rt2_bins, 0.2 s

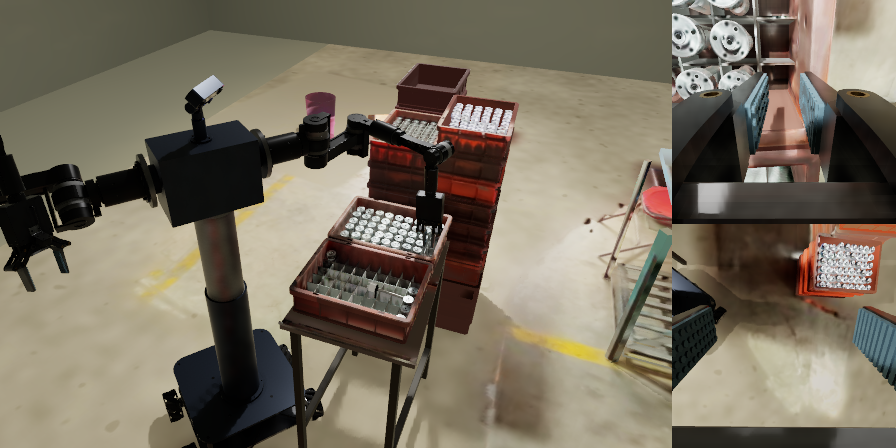R 354 -490 478, 32 2 -95, 61 -77 19, 84. L 348 704 157, 6 5 -100, 79 61 8, 22. Base. Head 45 42. Camera 1497 -351 1279, -72 41 -56, 50 87 0

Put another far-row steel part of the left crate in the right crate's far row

0 128 128 128 128 128 128 0 102 164 128 126 130 128 185 128 128 128 128 128
